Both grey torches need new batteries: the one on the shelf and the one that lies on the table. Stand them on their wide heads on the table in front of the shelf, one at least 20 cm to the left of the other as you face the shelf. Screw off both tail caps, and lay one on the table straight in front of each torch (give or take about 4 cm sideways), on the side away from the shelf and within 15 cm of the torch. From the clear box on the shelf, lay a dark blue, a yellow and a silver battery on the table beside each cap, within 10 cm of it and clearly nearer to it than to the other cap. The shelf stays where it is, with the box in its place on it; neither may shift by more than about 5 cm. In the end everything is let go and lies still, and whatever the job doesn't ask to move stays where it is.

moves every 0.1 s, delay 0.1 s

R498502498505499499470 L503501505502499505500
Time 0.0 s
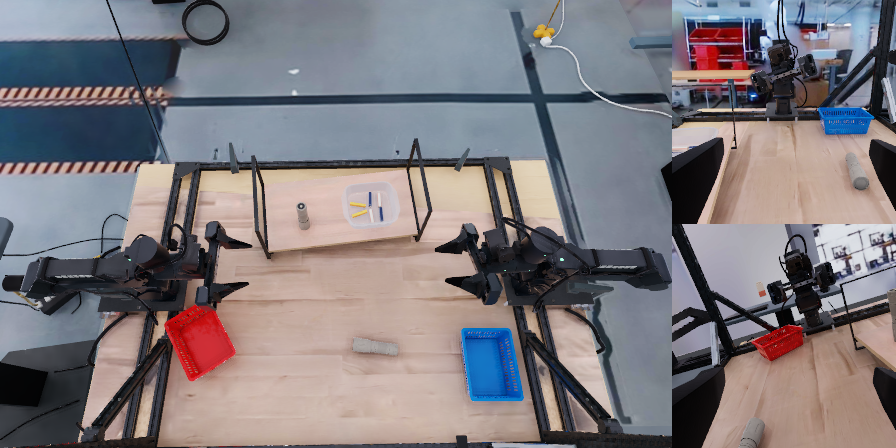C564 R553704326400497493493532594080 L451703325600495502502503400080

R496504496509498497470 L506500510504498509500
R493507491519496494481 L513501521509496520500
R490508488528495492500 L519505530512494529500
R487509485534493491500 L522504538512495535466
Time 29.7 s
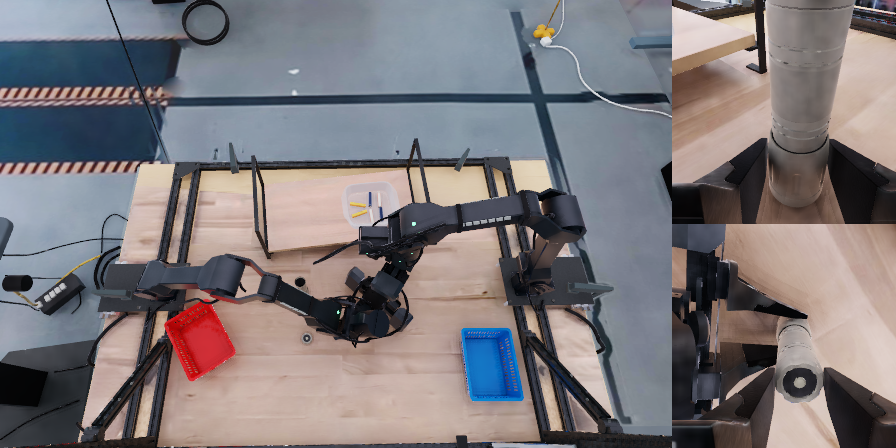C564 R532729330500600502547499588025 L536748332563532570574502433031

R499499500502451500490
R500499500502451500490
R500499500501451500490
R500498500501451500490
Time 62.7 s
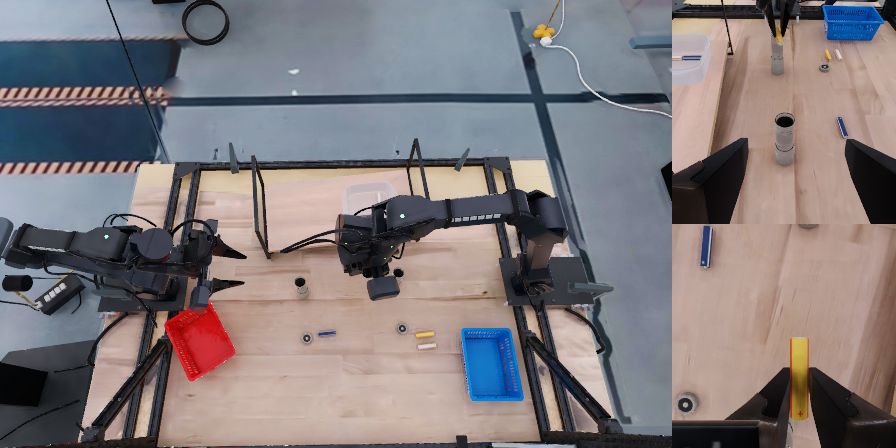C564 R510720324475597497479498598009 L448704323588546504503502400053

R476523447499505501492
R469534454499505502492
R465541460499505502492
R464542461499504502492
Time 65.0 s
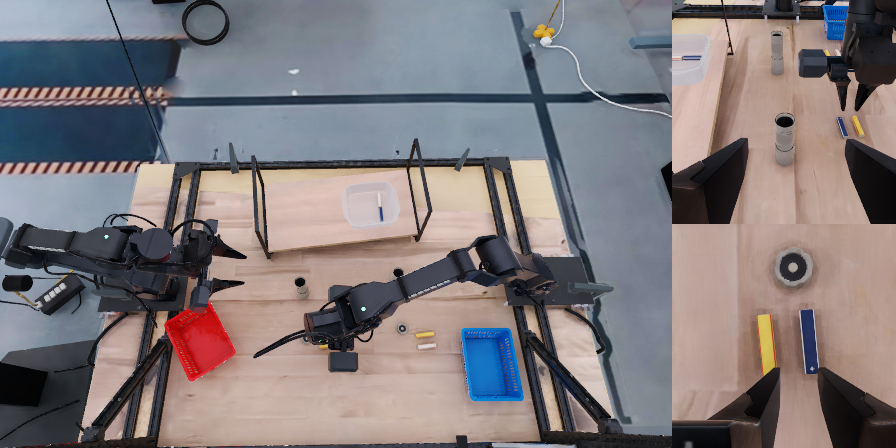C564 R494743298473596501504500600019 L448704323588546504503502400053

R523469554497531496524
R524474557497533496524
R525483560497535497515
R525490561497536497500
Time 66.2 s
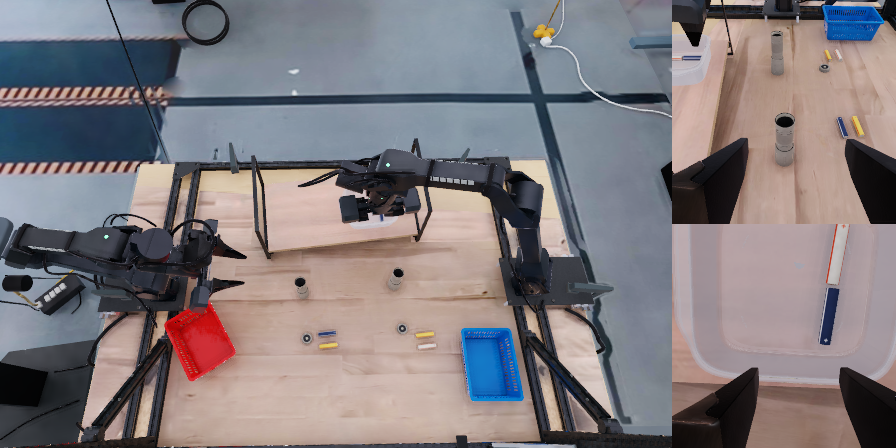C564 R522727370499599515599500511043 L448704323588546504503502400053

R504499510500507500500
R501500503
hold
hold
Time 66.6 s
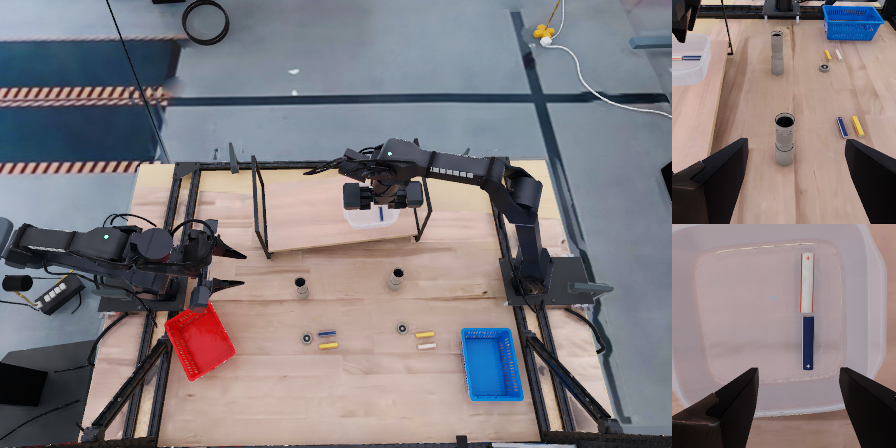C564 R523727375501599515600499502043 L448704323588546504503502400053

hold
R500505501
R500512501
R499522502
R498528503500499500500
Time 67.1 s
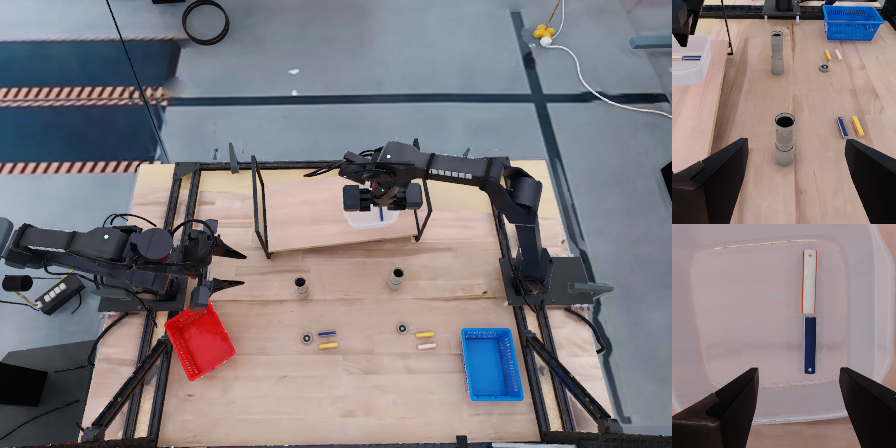C564 R523730375501599515600499502043 L448704323588546504503502400053

R499526503
R500520503
R500512503
R499508502
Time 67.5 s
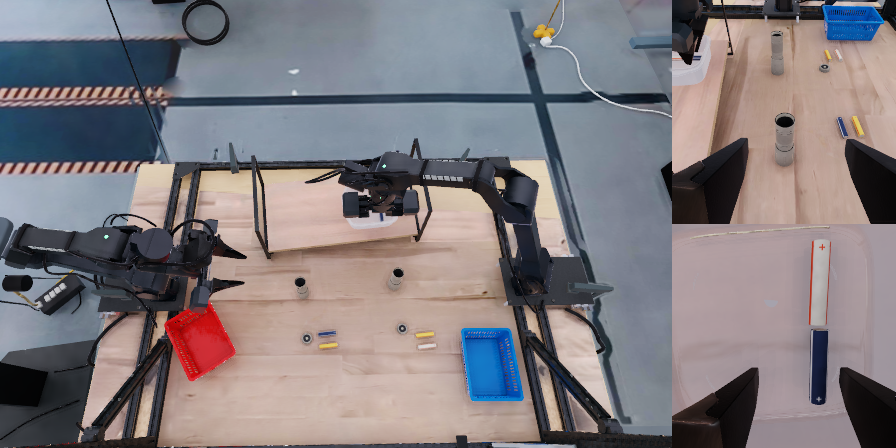C564 R523740376500599515600499503043 L448704323588546504503502400053

R499504500500500500460
R500501501500500500460
R500500500500500500470
R500500500500500500490
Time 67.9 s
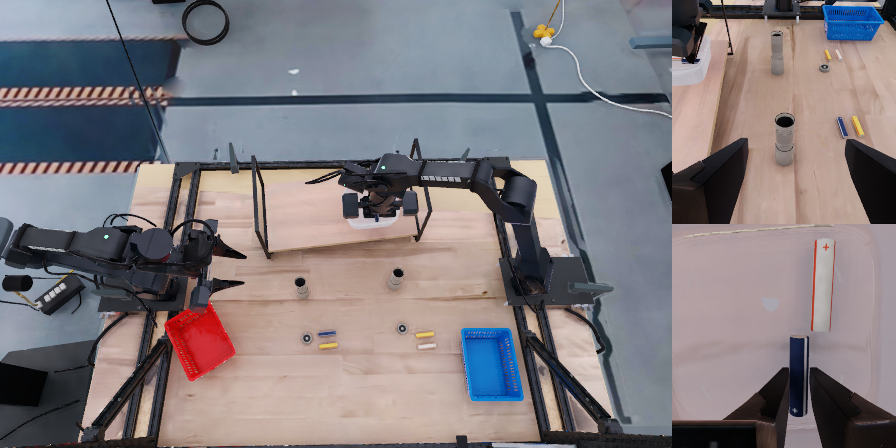C564 R523741376500599515600499503010 L448704323588546504503502400053

R499499500500500501492
R500500500500500500492
R500501500500500500492
hold
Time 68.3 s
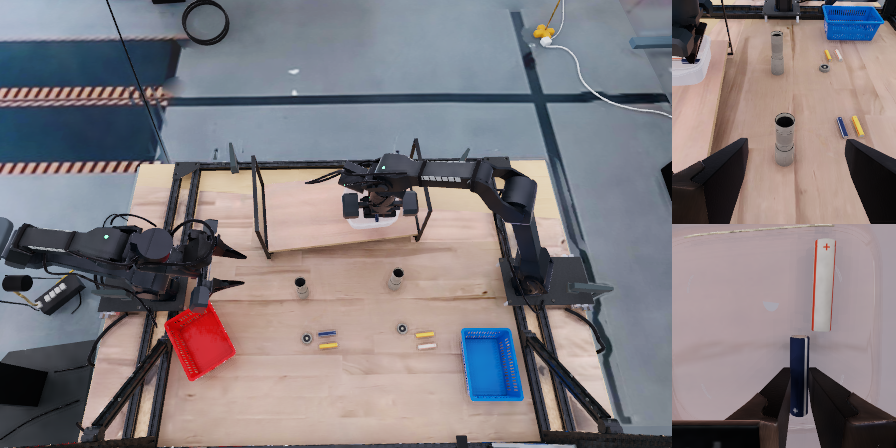C564 R523741376500599515600499503009 L448704323588546504503502400053

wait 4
R500493500
R500487501
R499473501
R499462502
R501458489500492500492
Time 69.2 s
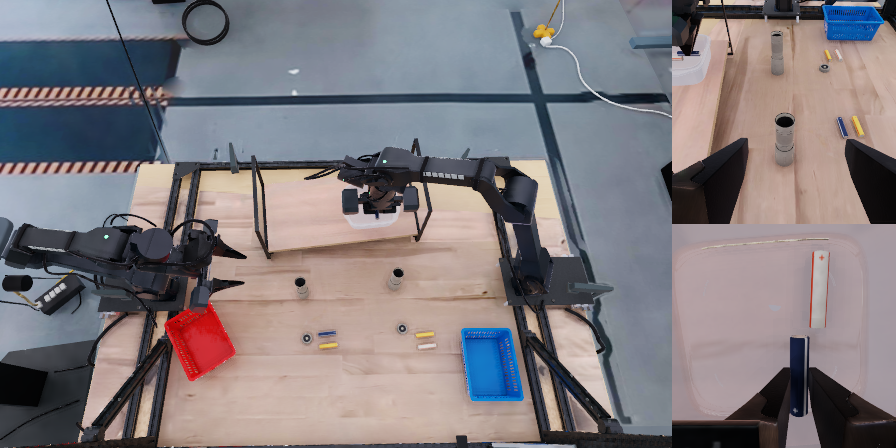C564 R523734376500599515600499503009 L448704323588546504503502400053

R504459477500484500492
R505463459500474500492
R507466449500469499492
R508478442501464499492
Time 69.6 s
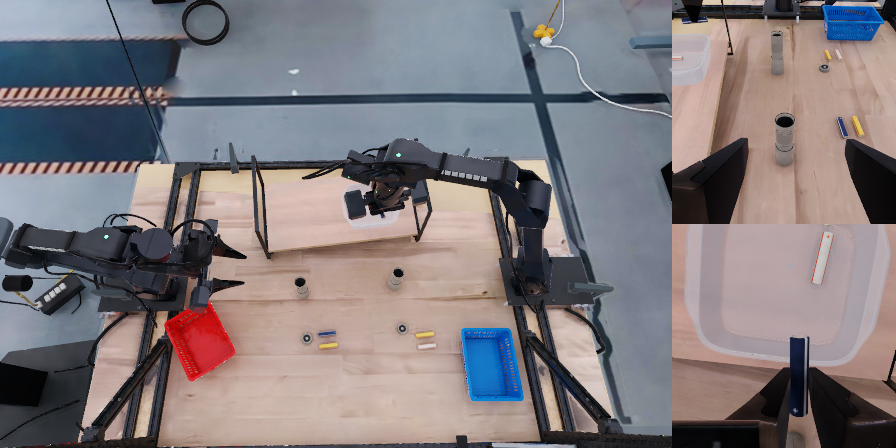C564 R524716362496599514594499534009 L448704323588546504503502400053

R508488439500463500492
R508504437500462500492
R506512436500461500492
R509521440501463500492
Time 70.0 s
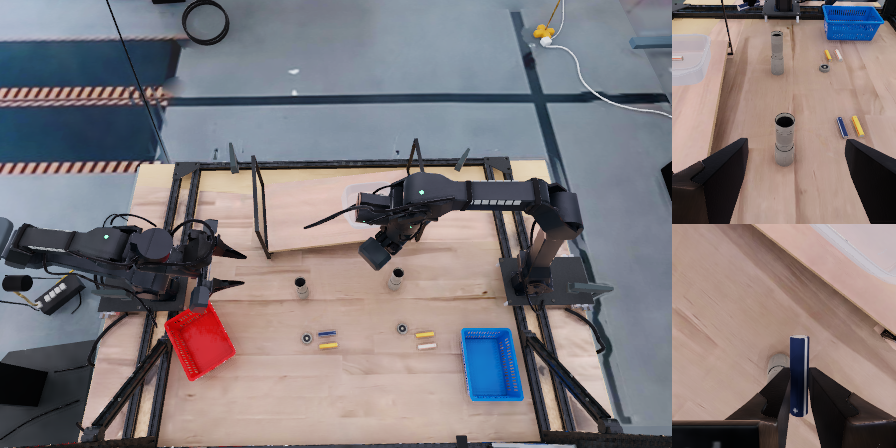C564 R527715339491599510569499573009 L448704323588546504503502400053

R513524444501464500492
R522534453501468500492
R528541461501472501492
R532546467500474501492
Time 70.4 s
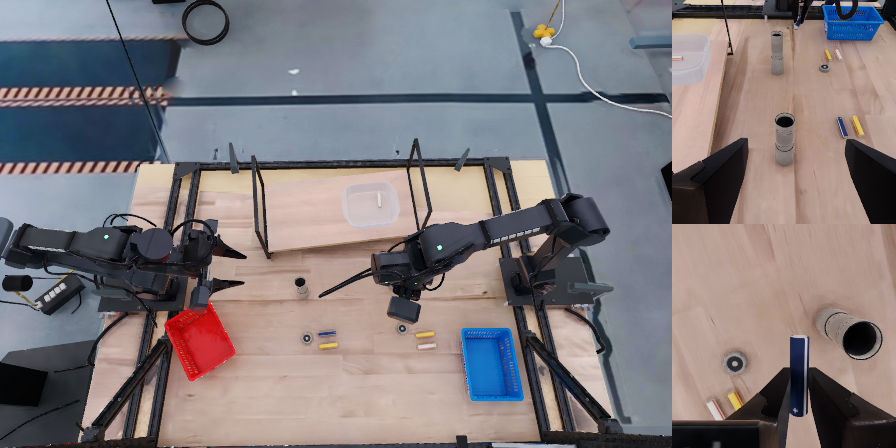C564 R534727317487599505526498596009 L448704323588546504503502400053

R533548469500475501492
R526544475500480501492
R520540481501485501492
R509530490500492501492
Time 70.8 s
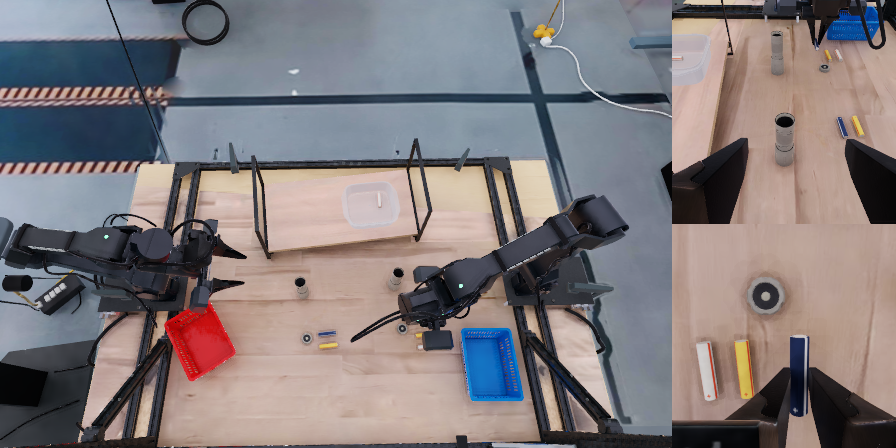C564 R547745306485599501495499600009 L448704323588546504503502400053

R504523496500496500492
R499512501
R499507500
R499503500
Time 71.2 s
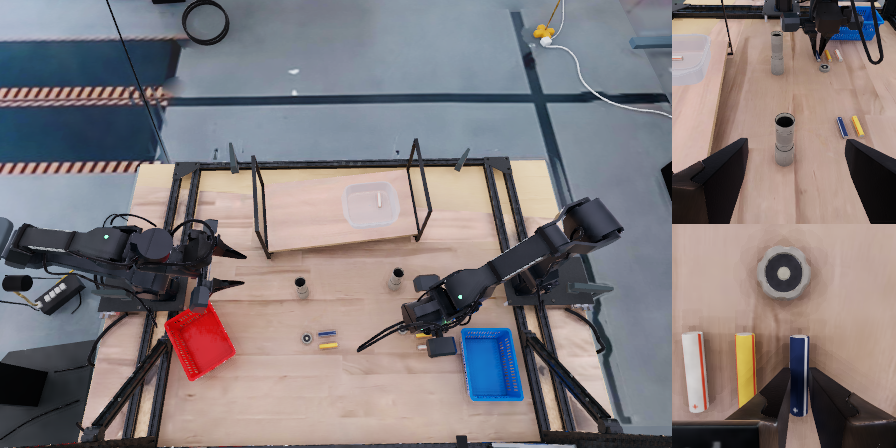C564 R549753304485599500490499599009 L448704323588546504503502400053

hold
hold
hold
R501500500500501500514
R501500500500501500511
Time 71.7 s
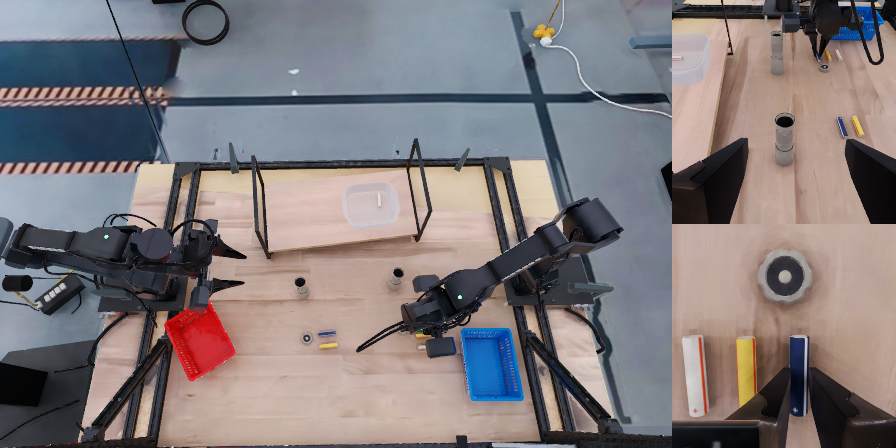C564 R548753304485599500490499599010 L448704323588546504503502400053

R500494502500501500508
R500488503500502500500
R495475511501510501500
R492465518501518501500
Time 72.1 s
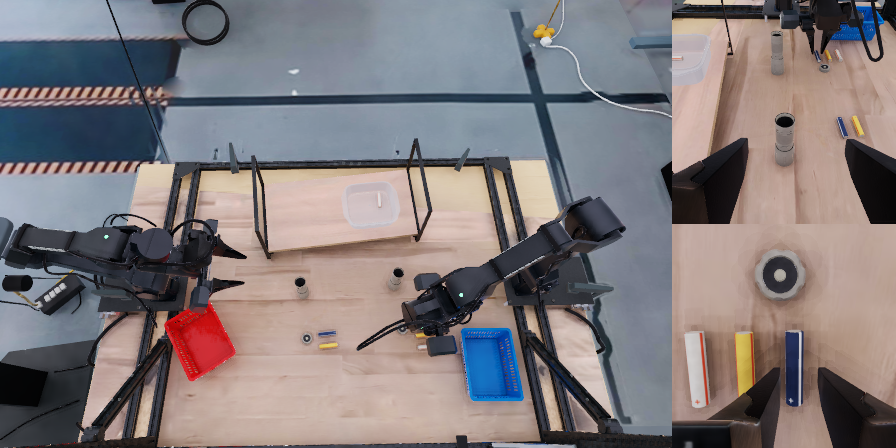C564 R548750305485599500493499600019 L448704323588546504503502400053

R485456529501529501500
R481452537501535502500
R477451541501539503500
R477455543502540502500
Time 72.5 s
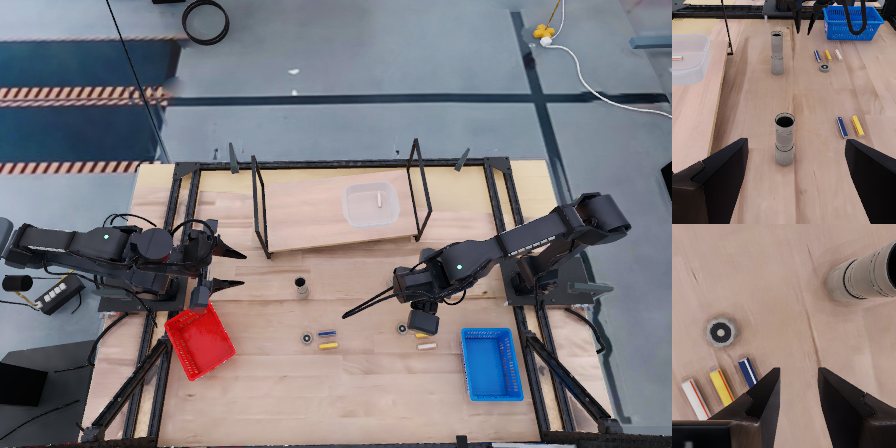C564 R540730320485598510539497592019 L448704323588546504503502400053

R475463546502540502524
R473470549502540503524
R471478551502540503515
R469481553502540503500
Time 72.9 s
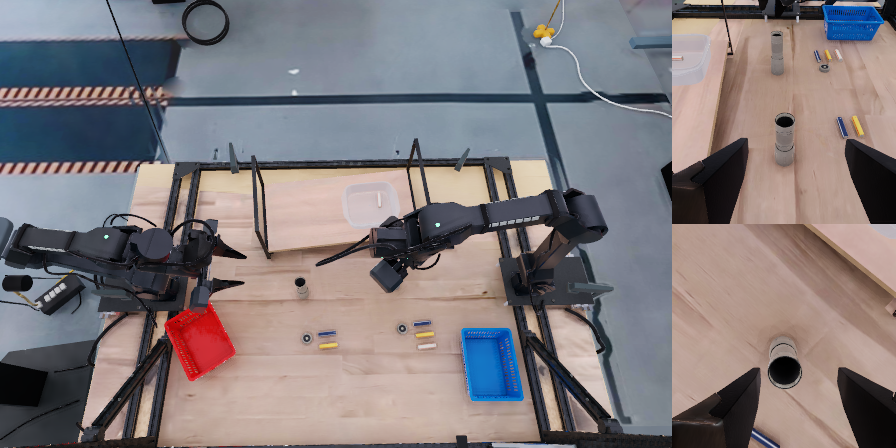C564 R530718337489597519578496563042 L448704323588546504503502400053

R474490554502536503500
R480496555502532503500
R490509557502523502500
R498519558502517502500
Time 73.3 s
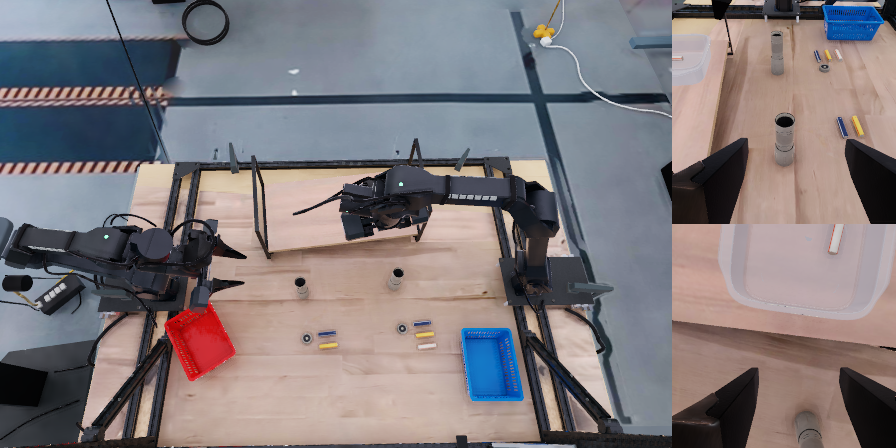C564 R521716359496596526598499519043 L448704323588546504503502400053

R504524555501512501500
R505523550501510501500
R505516534501506500500
R502510521501503500500
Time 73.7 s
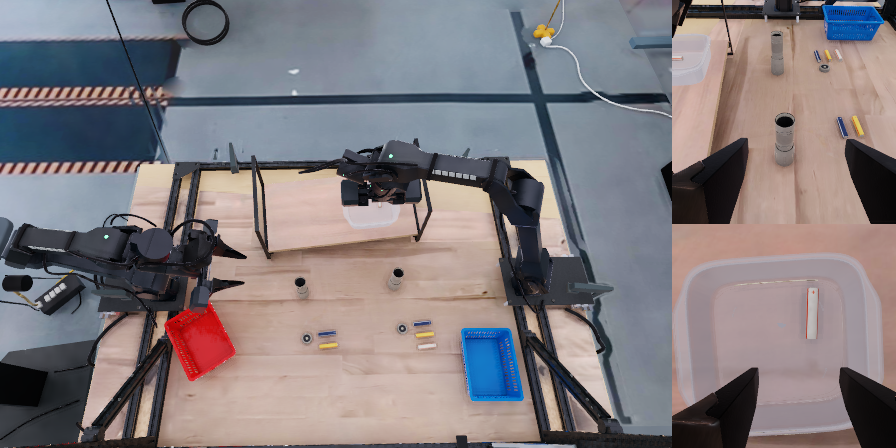C564 R522725380500596528600500502043 L448704323588546504503502400053

R500503509
R500501503
hold
hold
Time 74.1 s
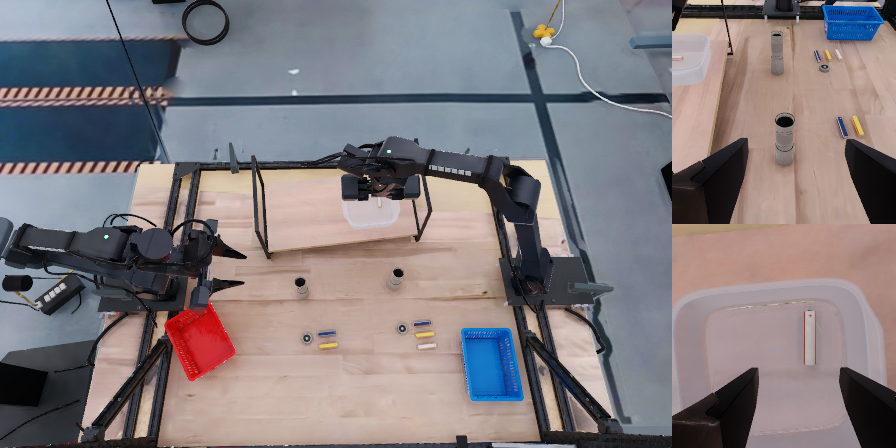C564 R522727383500596529600499501043 L448704323588546504503502400053

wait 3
R500505503500500501510
R499512504500500501510
R498522507500500500506
R497526509
R498525508
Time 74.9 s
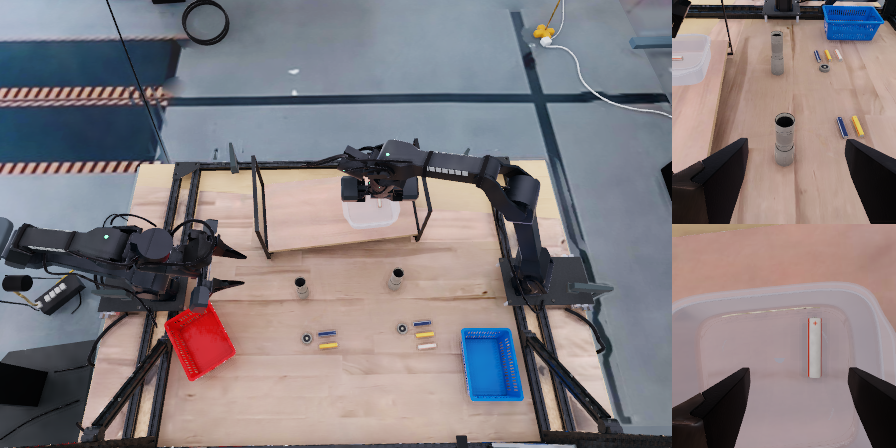C564 R522732385499596529600500501052 L448704323588546504503502400053

R499520506
R499514504
R500510502
R500505500500500500460
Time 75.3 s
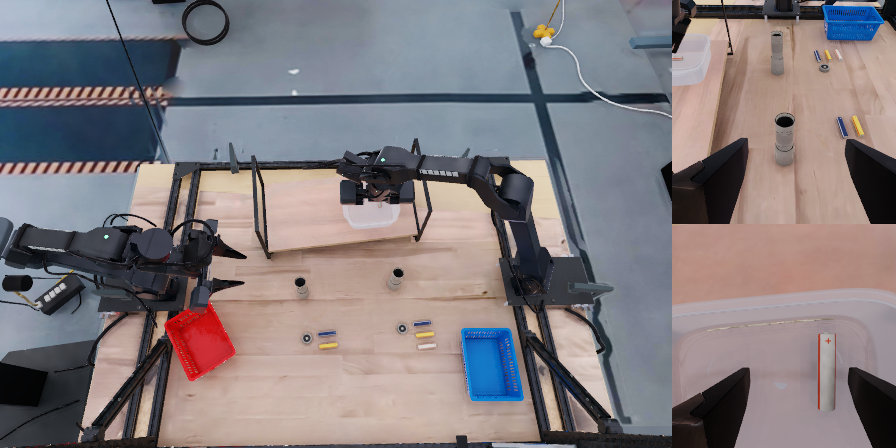C564 R521739387500596529600500501052 L448704323588546504503502400053

R500502500500500500460
R500501500500500500460
R500501500500500499479
R500501499500500499492
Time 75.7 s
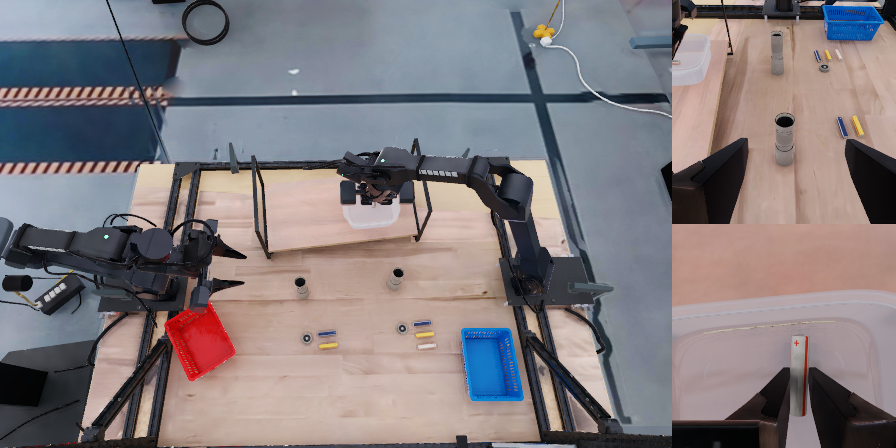C564 R522740388500596529600500501009 L448704323588546504503502400053

R500500500500500500492
R500501500499500500492
hold
hold
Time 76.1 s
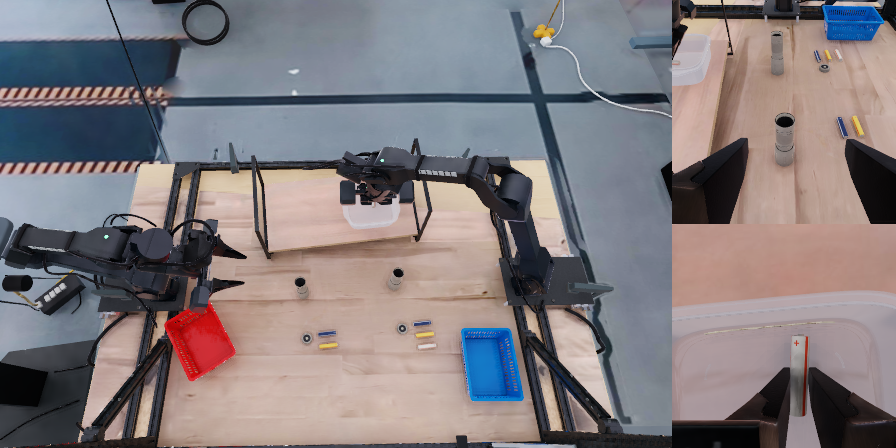C564 R521740388500596529600500501009 L448704323588546504503502400053

hold
hold
R501494497
R501487496
R501474491
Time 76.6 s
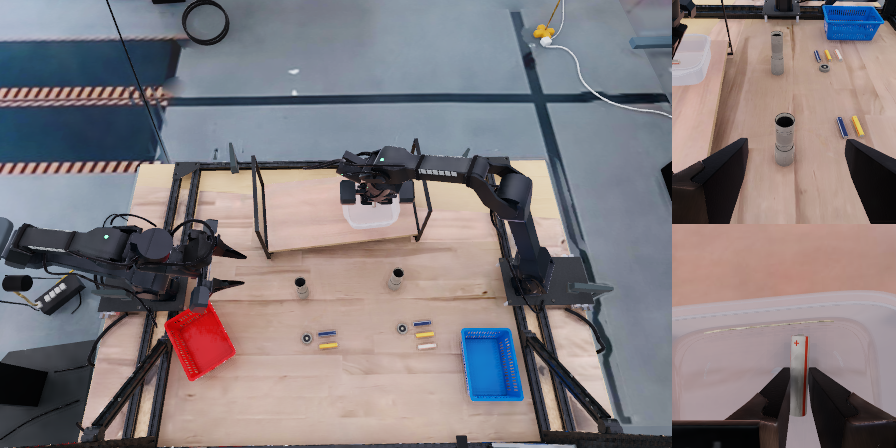C564 R522739387500596528600499501009 L448704323588546504503502400053

R500464486500499500492
R497465472500491500492
R495472460500485500492
R491481445500476500492
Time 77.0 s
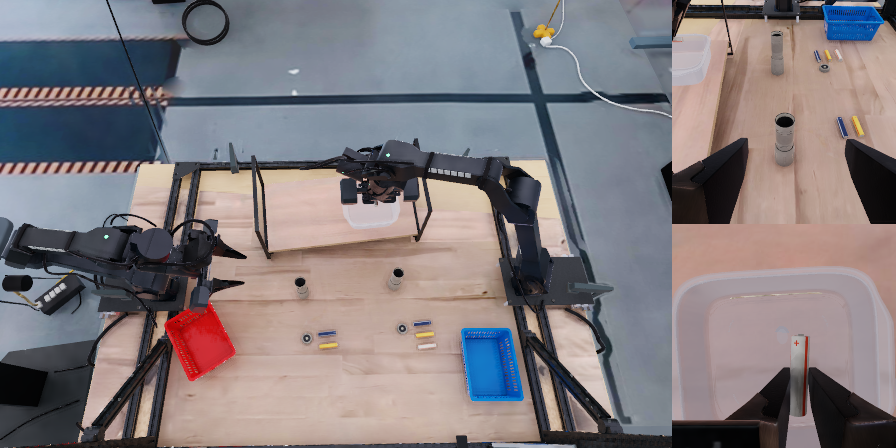C564 R521726379498596528600500508009 L448704323588546504503502400053

R490486437499471500492
R490491432499468499492
R490492433500469499492
R491494432500468500492
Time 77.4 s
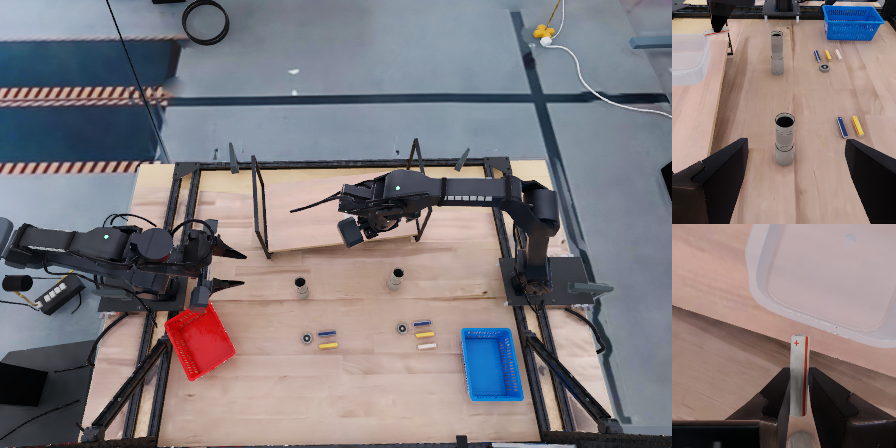C564 R517721354488596524589499546009 L448704323588546504503502400053

R491496432500468500492
R490498432500468500492
R490497432501469501492
R485505436501470501492
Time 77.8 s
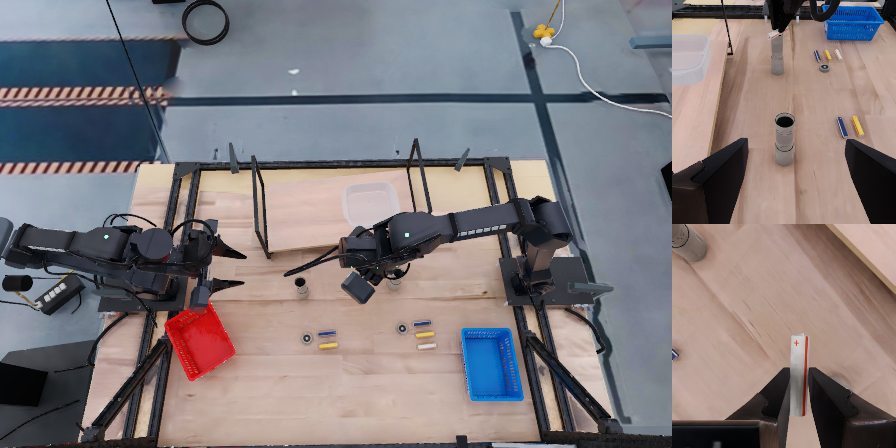C564 R513719325479597516560499580009 L448704323588546504503502400053

R481513441501471501492
R472526450501473501492
R467535455501475502492
R464539458501477502492
